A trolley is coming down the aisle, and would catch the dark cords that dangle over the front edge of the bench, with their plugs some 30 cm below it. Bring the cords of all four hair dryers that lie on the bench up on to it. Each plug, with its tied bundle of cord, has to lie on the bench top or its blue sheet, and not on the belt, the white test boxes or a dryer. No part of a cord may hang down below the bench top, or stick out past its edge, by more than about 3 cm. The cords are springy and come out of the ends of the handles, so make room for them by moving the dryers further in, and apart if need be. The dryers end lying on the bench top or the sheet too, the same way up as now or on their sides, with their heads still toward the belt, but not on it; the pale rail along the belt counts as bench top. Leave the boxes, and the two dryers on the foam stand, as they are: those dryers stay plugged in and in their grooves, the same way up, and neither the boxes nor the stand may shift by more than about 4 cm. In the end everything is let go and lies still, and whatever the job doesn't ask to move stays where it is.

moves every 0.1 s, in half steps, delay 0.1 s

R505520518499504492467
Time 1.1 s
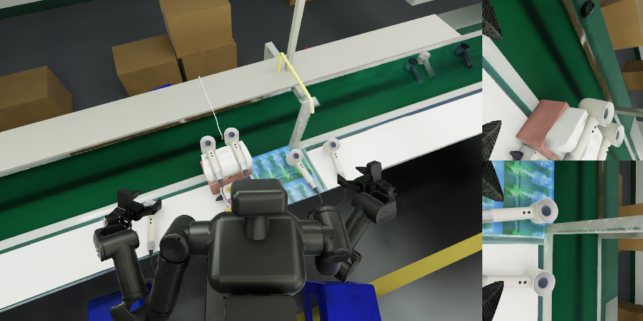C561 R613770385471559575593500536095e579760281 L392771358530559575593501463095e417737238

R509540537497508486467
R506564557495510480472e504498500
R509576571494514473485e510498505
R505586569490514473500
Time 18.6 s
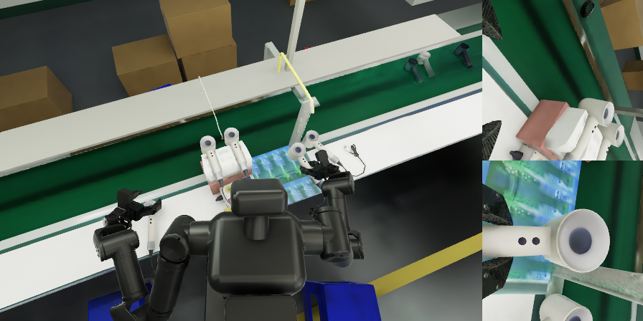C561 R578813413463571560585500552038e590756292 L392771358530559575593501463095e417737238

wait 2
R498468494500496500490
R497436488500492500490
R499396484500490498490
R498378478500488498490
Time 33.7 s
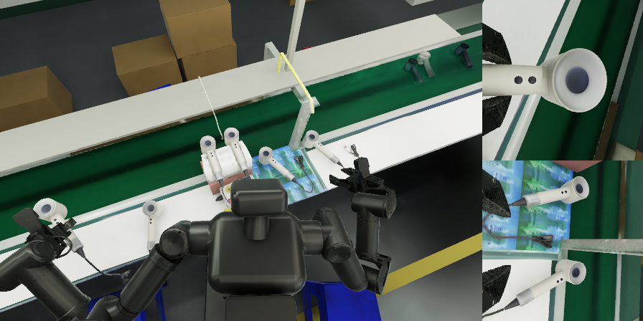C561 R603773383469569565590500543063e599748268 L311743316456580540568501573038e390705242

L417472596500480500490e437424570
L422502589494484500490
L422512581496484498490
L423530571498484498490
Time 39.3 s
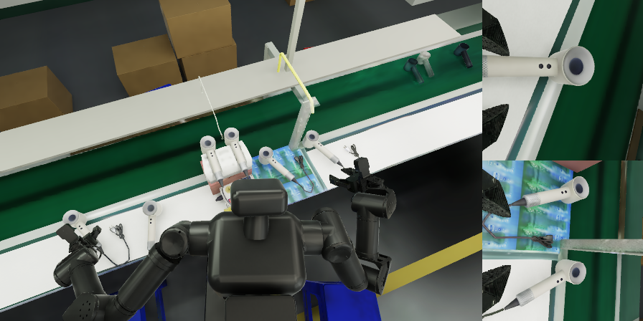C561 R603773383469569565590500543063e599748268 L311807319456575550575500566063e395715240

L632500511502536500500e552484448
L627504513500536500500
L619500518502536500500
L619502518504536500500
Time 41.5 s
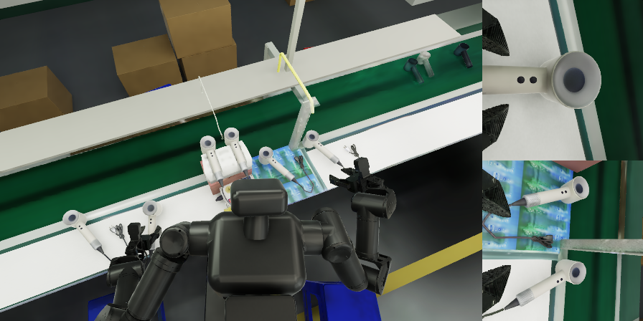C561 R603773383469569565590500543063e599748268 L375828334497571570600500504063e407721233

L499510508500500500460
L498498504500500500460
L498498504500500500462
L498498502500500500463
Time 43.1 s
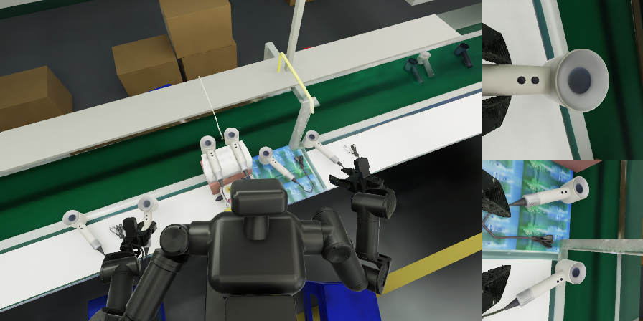C561 R603773383469569565590500543063e599748268 L375813335497572570600500504038e407713229

L498494504
L500496504
L500496504
hold
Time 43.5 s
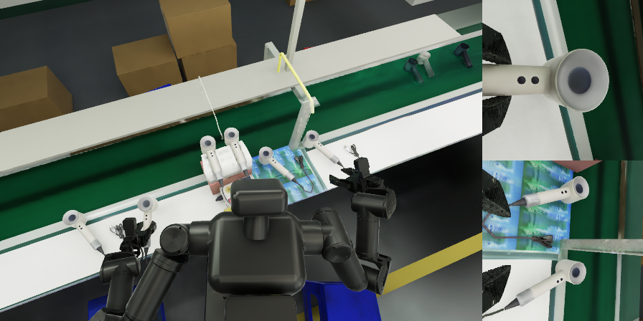C561 R603773383469569565590500543063e599748268 L375812335497571570600500504038e407712228

hold
hold
hold
L494468500500492496490
L488438499499486492490
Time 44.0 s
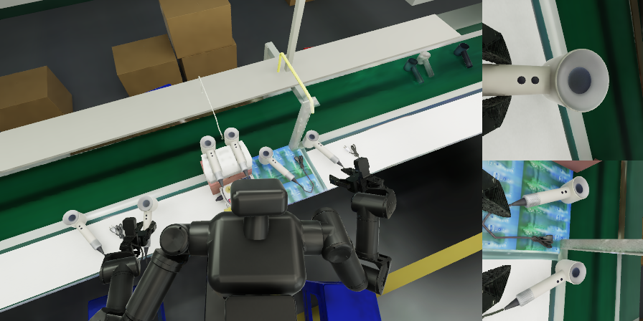C561 R603773383469569565590500543063e599748268 L375810335497571570600498506038e408710227

L478398498497478492490
L472378496495472490490
L472362496495468490490
L468358494495466490490
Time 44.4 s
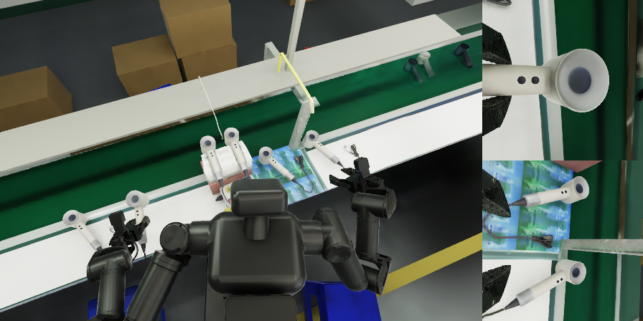C561 R603773383469569565590500543063e599748268 L371788335490574566595488527038e410701224

L470356494495468492490
L469356492496468494490e500454496
L471356490496466494490e498442498
L467356490496464494490
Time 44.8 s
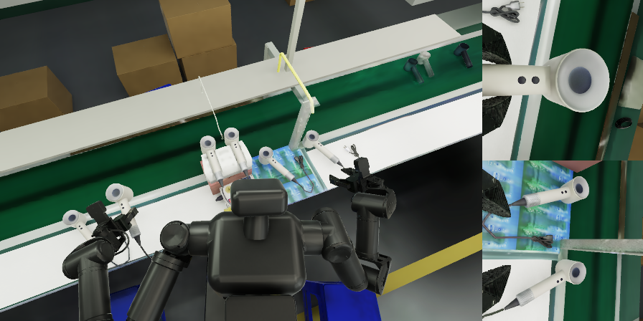C561 R603773383469569565590500543063e599748268 L367759334482577561584480551038e410690223

L451388515496458498490
L431414537496452502490
L433454571498464500490
L431476595498474502490
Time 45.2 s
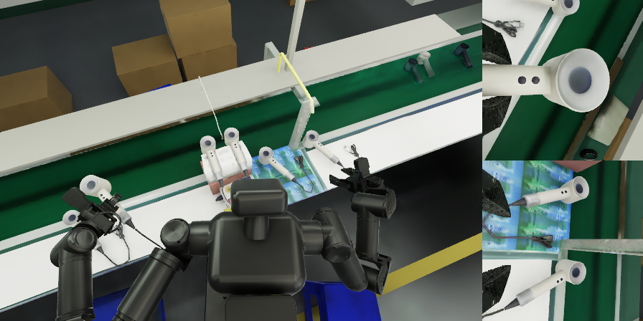C561 R603773383469569565590500543063e599748268 L356740341465578552564479574038e401679230

L429498597498478500490
L428510589500482500490
L425532571500484500490
L426548559500486502490
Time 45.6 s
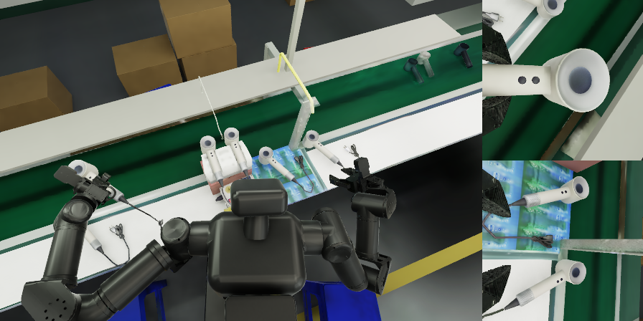C561 R603773383469569565590500543063e599748268 L342741360458578547553478582038e385678246

L443566538500490502490
L464574524500494502490
L521564491500504502490
L566548469500510504490
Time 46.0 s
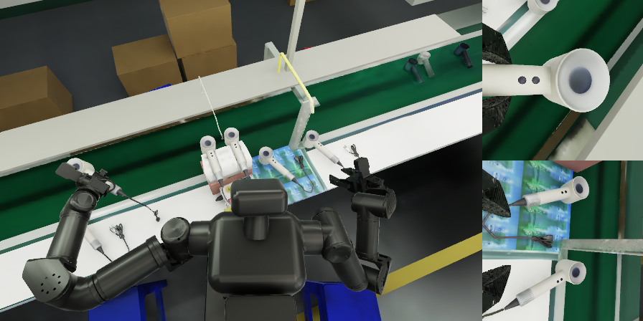C561 R603773383469569565590500543063e599748268 L335753365455576547550479584038e381680252

L590548452500514502490
L592550450502516502490
L578566443498512502490
L568582443498510500490
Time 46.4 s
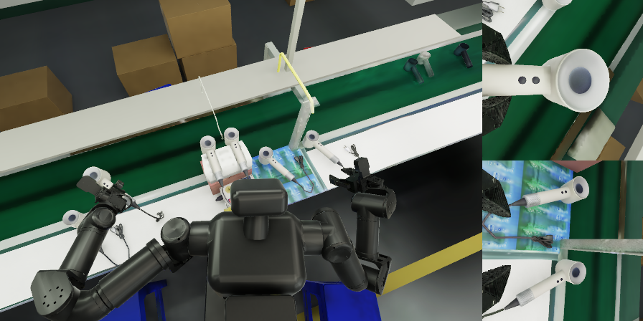C561 R603773383469569565590500543063e599748268 L353763356457574552559480578038e386680244

L556596444496508500490
L550606441494506500490
L533614456492506501490
L522620469490506503490
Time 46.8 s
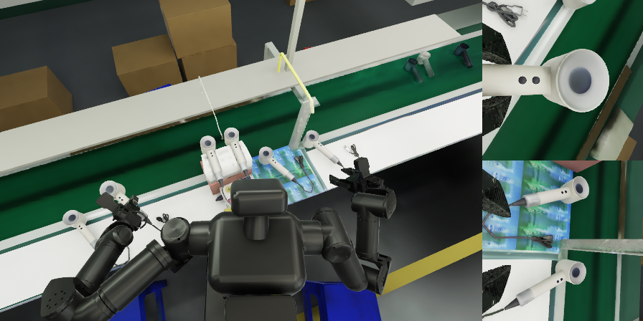C561 R603773383469569565590500543063e599748268 L362782346459575552564483575038e387685242

L503620480490506505490
L493620481487506507490e471564542
L479612486489504509490e475566544
L472604492491502509490
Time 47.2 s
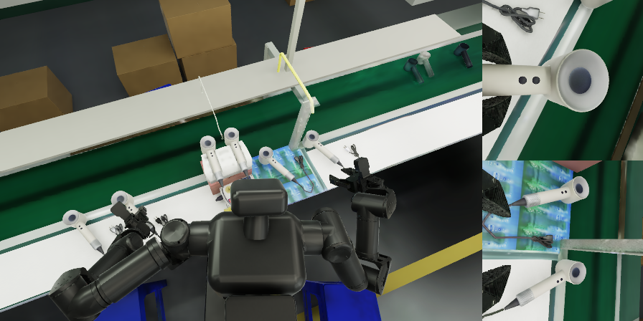C561 R603773383469569565590500543063e599748268 L361806342457577548567492574038e382695250

L459586507493502508490
L452570521494502506490
L448548530498500506490
L452536531500502506490
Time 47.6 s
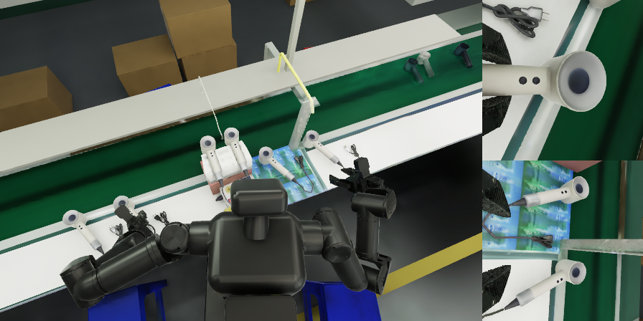C561 R603773383469569565590500543063e599748268 L352820344454577544567497574038e378704260

L458526527
L464520524
L479510515e501516508
L492502505e504510498
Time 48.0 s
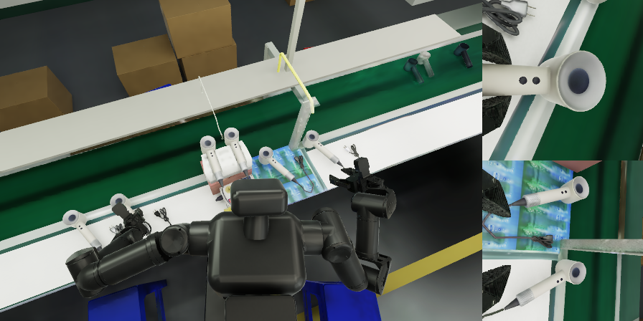C561 R603773383469569565590500543063e599748268 L345825348453576545568498573038e377707265

hold
L496498502
L496498502
hold
hold
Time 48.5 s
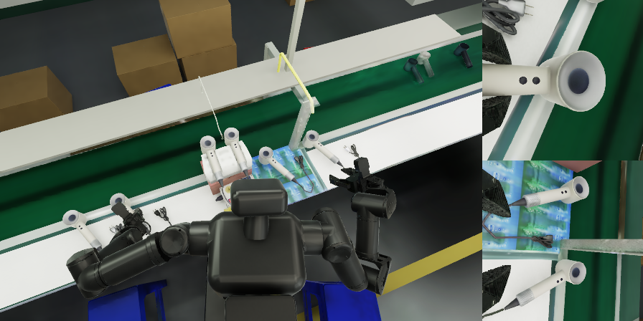C561 R603773383469569565590500543063e599748268 L345825348453576545568498573038e377708265

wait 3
L500506502
L500514500
L502514500
L502508502
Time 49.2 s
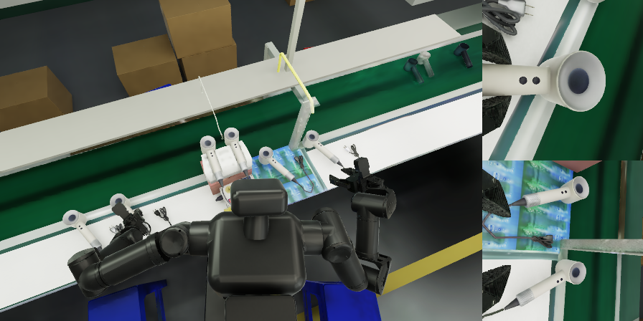C561 R603773383469569565590500543063e599748268 L345827348453576545568499573038e377709265

L502502502500500502527
L502500502500500502527
L502502500500500500524
L504506494498500498512
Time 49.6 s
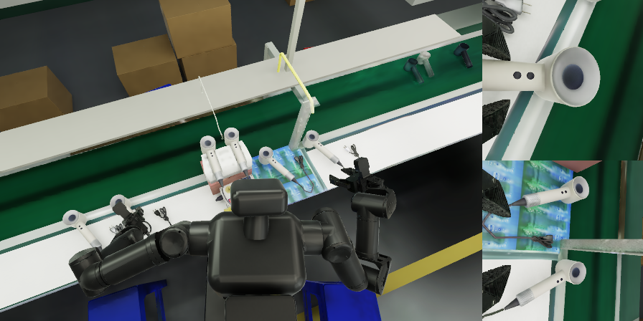C561 R603773383469569565590500543063e599748268 L345826349452575546568499573061e377710266

L504506494
L502504494
L502502496
L502502496
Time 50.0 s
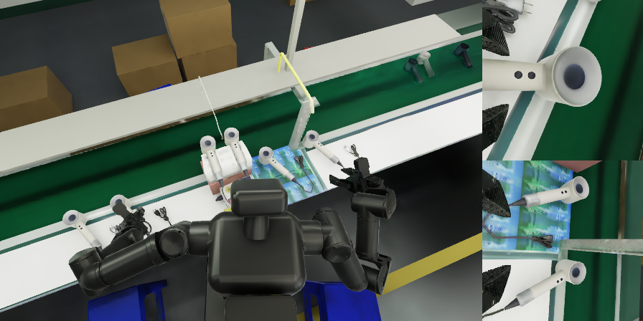C561 R603773383469569565590500543063e599748268 L345827349452576545568499574063e377709265

L517480489
L531458480
L536424466498500502500
L531402456
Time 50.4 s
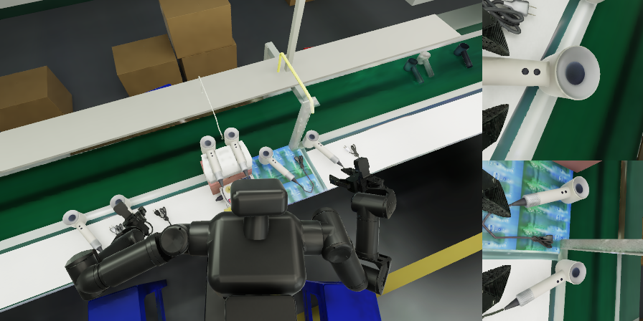C561 R603773383469569565590500543063e599748268 L350818346452576545568499574063e378703260

L506384466500504502500
L484374477500506502500
L449376482502516502500
L429382479502524504500e546420441
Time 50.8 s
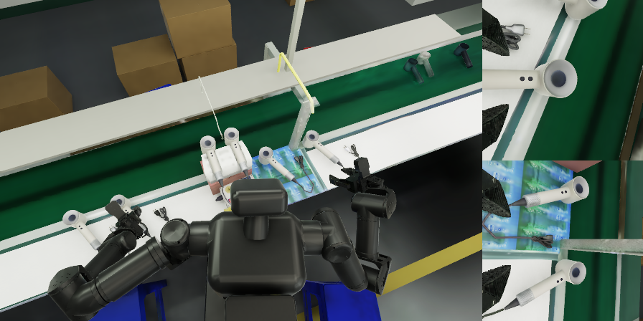C561 R603773383469569565590500543063e599748268 L350795342457576549574498568063e384688247

L408396467500524506500e541432457
L406402471502524506500
L414422474502520506500
L429440477500516504500
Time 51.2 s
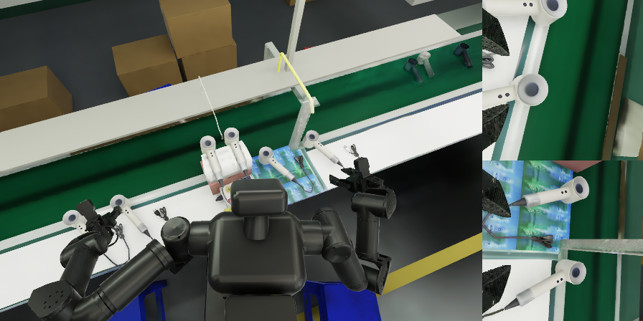C561 R603773383469569565590500543063e599748268 L334777337465574557585499553063e390676240

L461470485498508502500
L480486493
hold
hold
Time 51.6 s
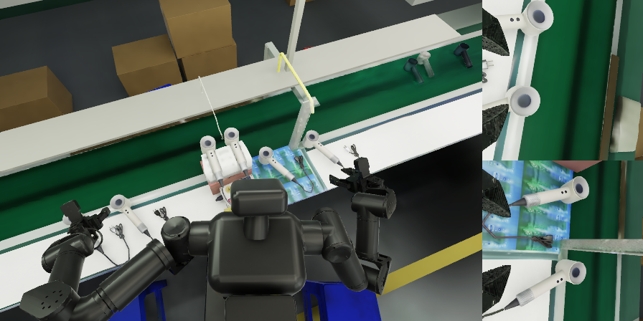C561 R603773383469569565590500543063e599748268 L329773335467575558586500550063e390673240

hold
hold
hold
hold
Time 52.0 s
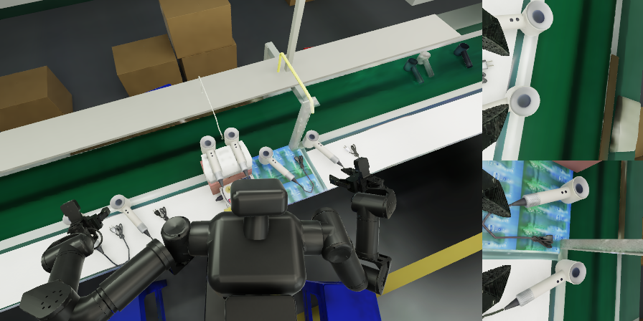C561 R603773383469569565590500543063e599748268 L329773335467575558586500550063e390673241

hold
hold
hold
hold
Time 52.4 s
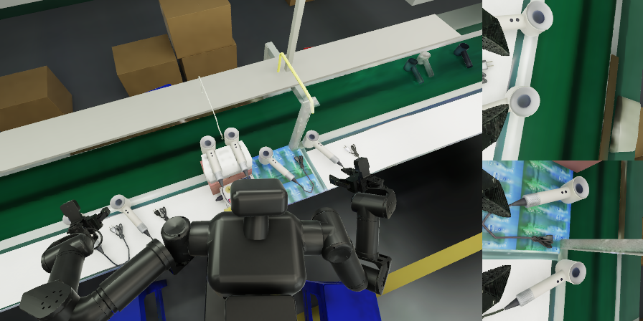C561 R603773383469569565590500543063e599748268 L329773335466575558586500550063e390673240

hold
hold
hold
hold
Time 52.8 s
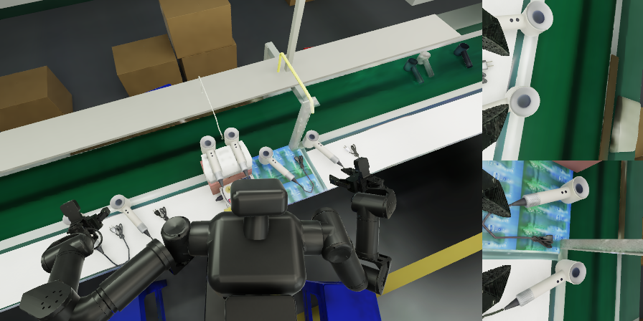C561 R603773383469569565590500543063e599748268 L329773335466575558586500550063e390673240

done
